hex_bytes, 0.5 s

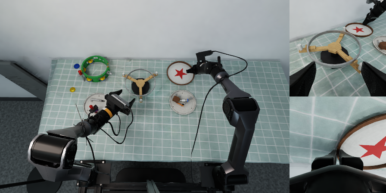R 297 831 528, -12 86 50, -97 0 -23, 5. L -89 734 311, 56 37 74, 80 0 -60, 75. Camera 851, 0 92 39, 100 0 0

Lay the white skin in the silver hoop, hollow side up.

7A58AA50F7FE80B804FFF8008008008008008003F7
